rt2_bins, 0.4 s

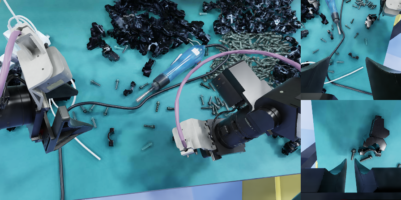R 177 -188 29, -5 37 -93, 99 13 0, 15. L 237 90 176, 31 -84 -44, -94 -35 1, 74. Camera 54 11 562, 44 -12 -89, -11 -99 7

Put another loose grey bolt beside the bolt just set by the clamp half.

0 131 131 121 128 128 112 208 128 128 128 128 128 128 35
